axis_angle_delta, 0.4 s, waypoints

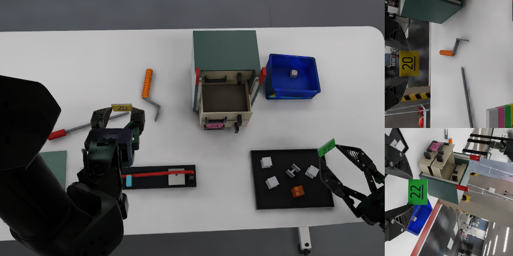R 411 -325 130, 84 51 -18, 54 -80 28, 43. L 504 132 168, 83 0 -55, -1 100 -1, 43. Camera 174 11 858, 38 -4 -92, -2 -100 4

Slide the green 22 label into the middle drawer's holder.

right position: 0.2 2.1 0.6; rotation: -0.70 -0.05 0.71 23.6; gripper: 3.2
left position: 0.0 0.0 0.0; gripper: 3.2
